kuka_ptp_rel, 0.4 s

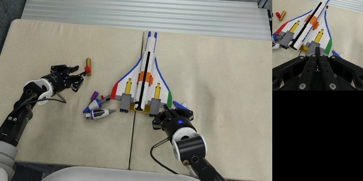R joints -10 -17 36 -127 80 28 76, 376 -102 184, 70 24 -67, 33 -94 0, 0. L joints -28 27 -28 -59 -56 -26 -18, 545 228 72, 69 -48 -54, 57 82 0, 38. Camera 98 -28 962, 39 3 -92, 8 -100 0

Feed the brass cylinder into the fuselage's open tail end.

R: PTP_REL {A1 -0.07, A2 -0.07, A3 0.10, A4 0.00, A5 -0.02, A6 0.07, A7 0.04}
L: PTP_REL {A1 -2.98, A2 -2.67, A3 -1.61, A4 6.94, A5 -2.35, A6 -1.16, A7 3.54}
L: GRIP(37.8)
